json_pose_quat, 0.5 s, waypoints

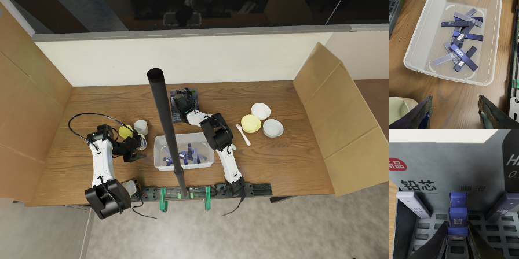R 535 14 89, 83 12 -55, 14 -99 -1, 18. L 173 196 181, 18 -64 -74, -96 -28 1, 49. Camera -166 -43 1007, 48 -2 -88, -4 -100 0
{"right": {"position": [0.535, 0.014, 0.089], "rotation": [0.039, -0.878, -0.058, -0.473], "gripper": 0.018}, "left": {"position": [0.173, 0.196, 0.181], "rotation": [0.218, 0.748, -0.560, 0.283], "gripper": 0.049}}

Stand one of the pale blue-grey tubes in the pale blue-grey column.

{"right": {"position": [0.533, 0.017, 0.090], "rotation": [0.040, -0.880, -0.072, -0.467], "gripper": 0.039}, "left": {"gripper": 0.050}}
